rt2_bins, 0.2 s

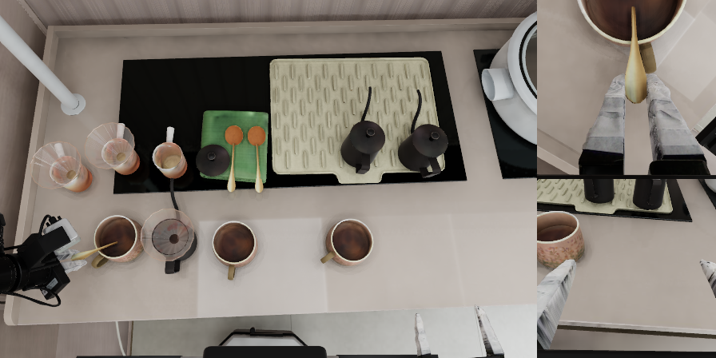R 130 -322 136, 98 7 -17, 7 -100 4, 101. L 234 349 89, 27 -33 -90, -79 -62 0, 17. Camera 154 -1 853, 30 -1 -95, 0 -100 1

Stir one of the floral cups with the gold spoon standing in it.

0 128 128 128 128 128 128 0 130 125 140 141 136 130 255
